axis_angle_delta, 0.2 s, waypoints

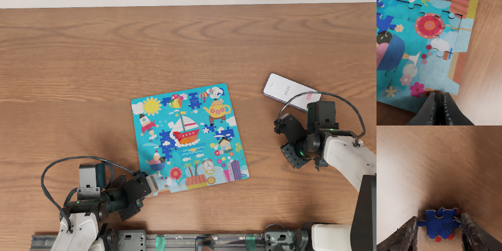R 252 -253 19, 19 6 -98, 55 -83 5, 41. L 138 157 20, 28 -60 -75, -90 -43 1, 0. Camera 27 30 890, 33 1 -95, 0 -100 -2

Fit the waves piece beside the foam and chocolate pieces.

right position: 0.4 0.0 0.8; rotation: -0.14 -0.99 0.00 2.0; gripper: 3.8
left position: -1.0 0.6 -1.1; rotation: 0.69 0.72 0.14 3.7
